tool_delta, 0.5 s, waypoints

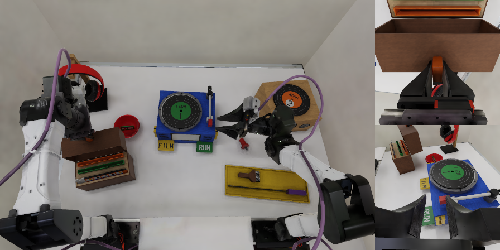R 126 683 312, -98 4 22, 22 0 98, 36. L -313 675 260, -7 96 28, -97 -1 -24, 14. Camera 887, 2 91 41, 100 -2 0

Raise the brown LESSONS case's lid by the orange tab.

R500500500 L489500514501522498486
